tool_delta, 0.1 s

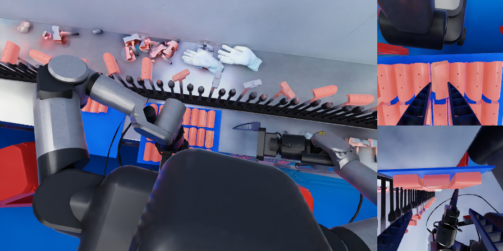R 176 764 80, -90 41 13, -15 -1 -99, 99. L -64 809 41, -3 97 -26, -99 0 11, 28. Camera 864, 0 98 18, 100 0 0

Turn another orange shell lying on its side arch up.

R500500500500500500501 L498501510500500500499
